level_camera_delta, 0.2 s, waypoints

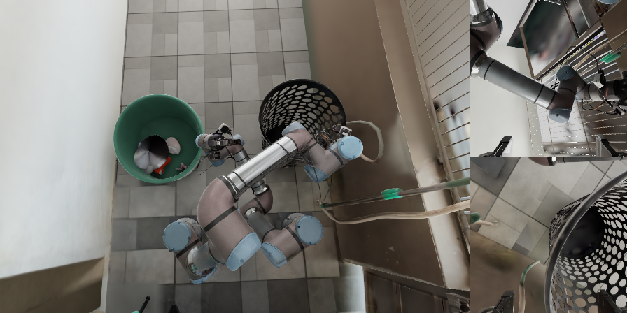R 411 1107 303, 12 97 22, -57 -11 81, 87. L -10 1134 355, 56 -78 -27, 83 52 22, 87. Camera 1731, 0 97 25, 100 0 0

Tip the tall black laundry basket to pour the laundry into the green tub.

R502494498500500499501 L500500500500500500501
